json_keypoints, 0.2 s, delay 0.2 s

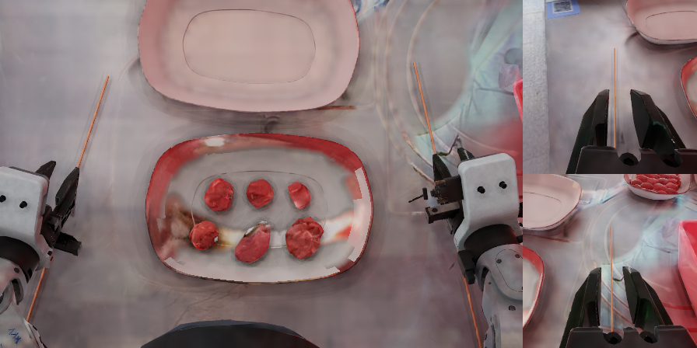R 253 -196 63, 80 20 -57, 23 -97 -1, 21. L 230 214 63, 79 -23 -57, -27 -96 1, 21. Camera 148 -1 851, 11 1 -99, 2 -100 0
{"right": {"points": [157.7, -220.0, 131.6, 248.6, -176.4, 63.5, 258.1, -216.1, 63.0]}, "left": {"points": [135.4, 241.7, 131.8, 224.4, 194.3, 63.7, 235.6, 233.5, 63.2]}}

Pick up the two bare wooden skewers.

{"right": {"points": [169.5, -217.3, 108.0, 261.4, -175.4, 40.1, 270.3, -214.4, 39.9]}, "left": {"points": [147.8, 239.8, 107.8, 237.3, 192.9, 39.9, 248.2, 231.2, 39.5]}}
